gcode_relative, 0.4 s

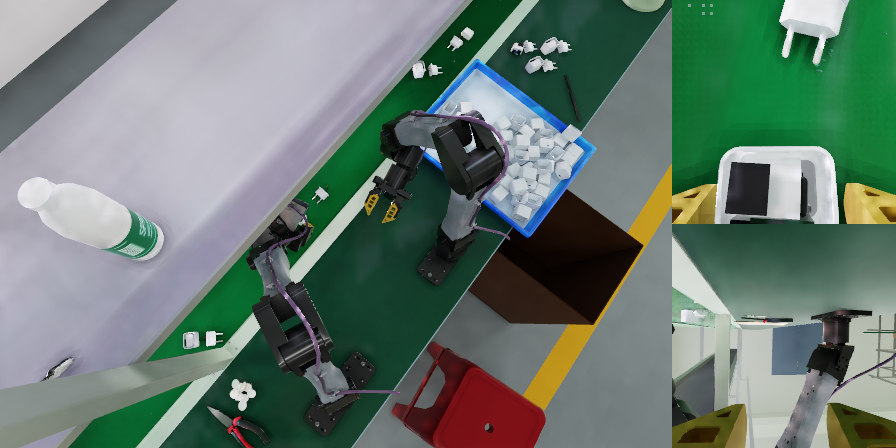R 200 -162 89, -15 89 -43, -98 -19 -4, 33. L 368 -34 7, 11 -68 -72, -98 -17 1, 52. Camera 108 115 1001, 17 -20 -96, -77 -63 0

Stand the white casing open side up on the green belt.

T1 G91 G1 X0.0 Y0.0 Z0.0 A0.0 B0.0 C0.0 S32.3
T2 G91 G1 X-7.7 Y5.7 Z2.9 A0.7 B1.8 C-0.3 S74.4
